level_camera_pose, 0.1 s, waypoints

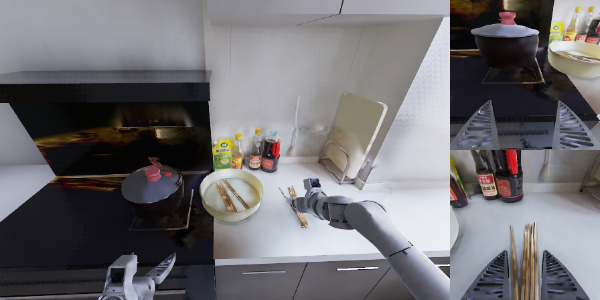R 324 616 614, 0 64 77, 100 0 0, 69. L -226 575 329, -1 50 87, 100 0 1, 119. Base. Camera 642, 0 50 87, 100 0 0
R581654403500564577600500500069 L444644332499550587600500501119 B500500500

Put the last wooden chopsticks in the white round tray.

R581655403499564577600500501070
